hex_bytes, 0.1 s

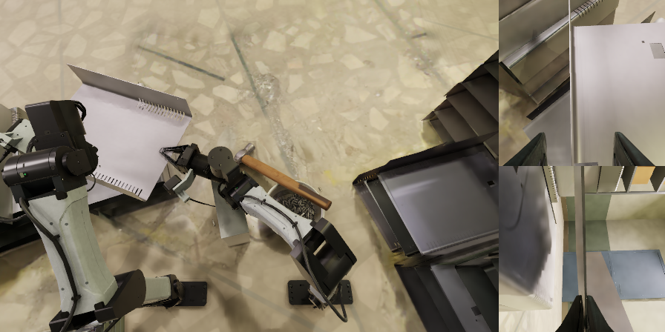R -231 575 288, -94 -4 34, 3 -100 -2, 3. L -426 485 223, -72 63 29, 38 1 92, 45. Camera 881, -1 92 40, 100 1 0

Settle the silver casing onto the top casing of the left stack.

8047FF7FE800800800FFF7E47FF82F7FD7CD7FA8BE
